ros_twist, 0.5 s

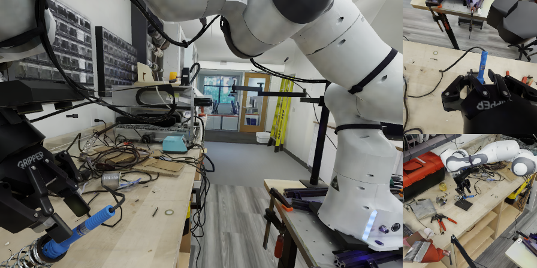R 573 234 151, -52 -9 -85, -17 99 0, 50. Camera 385 467 337, 4 -98 -20, -100 -5 5

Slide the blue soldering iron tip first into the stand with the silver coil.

twist: {linear: {x: -0.022, y: -0.004, z: 0.098}, angular: {x: 0.00, y: 0.00, z: 0.00}}
gripper: {position: 0.050}
